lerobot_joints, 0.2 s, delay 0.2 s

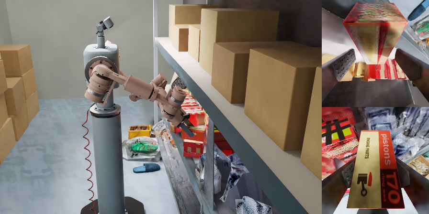R joints -26 82 11 -109 19 123 101, 472 -263 185, 65 -33 -68, -45 -89 1, 60. L joints 42 101 132 74 11 -107 -70, 483 169 61, 49 33 -81, -56 83 0, 82. Camera 85 -1768 893, 13 93 -34, 99 -14 0
{"right_j1.pos": -26.4, "right_j2.pos": 81.6, "right_j3.pos": 11.3, "right_j4.pos": -108.8, "right_j5.pos": 19.2, "right_j6.pos": 122.9, "right_j7.pos": 101.0, "right_grip.pos": 73, "left_j1.pos": 42.0, "left_j2.pos": 101.2, "left_j3.pos": 132.4, "left_j4.pos": 74.4, "left_j5.pos": 11.3, "left_j6.pos": -107.5, "left_j7.pos": -69.9, "left_grip.pos": 100}

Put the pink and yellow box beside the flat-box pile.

{"right_j1.pos": -26.4, "right_j2.pos": 81.6, "right_j3.pos": 11.3, "right_j4.pos": -108.8, "right_j5.pos": 19.2, "right_j6.pos": 122.9, "right_j7.pos": 101.0, "right_grip.pos": 22, "left_j1.pos": 41.8, "left_j2.pos": 100.0, "left_j3.pos": 135.1, "left_j4.pos": 71.7, "left_j5.pos": 8.6, "left_j6.pos": -104.8, "left_j7.pos": -72.9, "left_grip.pos": 92}
